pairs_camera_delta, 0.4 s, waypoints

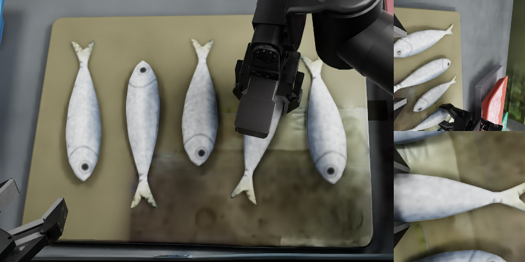R 114 -51 849, 8 40 91, -96 -22 18, 62. L -210 87 686, 44 -61 66, 89 26 -37, 76. Camera 1624, -10 -30 -95

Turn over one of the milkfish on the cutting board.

R: position x=-1 y=+0 z=-1 rotation rx=+0.1 ry=+0.1 rz=+0.0 grip=-16 | L: position x=+20 y=-8 z=-5 rotation rx=+1.3 ry=+4.4 rz=-0.4 grip=-1
